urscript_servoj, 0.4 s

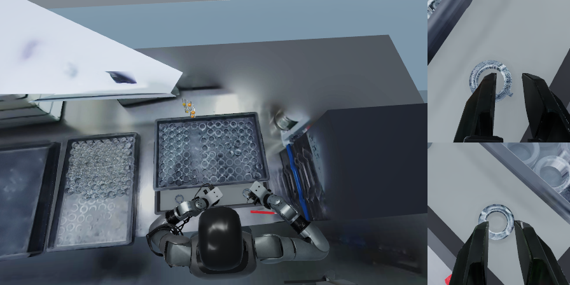R joints -2 -70 8 -37 50 43 17, 208 -159 57, 41 46 -79, 72 -69 -3, 22. L joints -33 40 -39 -38 -56 71 16, 197 6 26, 31 -54 -78, -85 -52 2, 23. Camera 73 33 1053, 37 -2 -93, -5 -100 1
servoj([-0.0326, -1.2133, 0.1479, -0.6388, 0.8709, 0.7488, 0.3011]) # right
rq_move(188) # right
servoj([-0.5700, 0.6952, -0.6894, -0.6548, -0.9855, 1.2323, 0.2812]) # left
rq_move(184) # left

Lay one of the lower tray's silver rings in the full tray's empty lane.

servoj([-0.0479, -1.2190, 0.1269, -0.6263, 0.8748, 0.7469, 0.3039]) # right
rq_move(186) # right
servoj([-0.5591, 0.7002, -0.7594, -0.6149, -0.9028, 1.1452, 0.2489]) # left
rq_move(255) # left
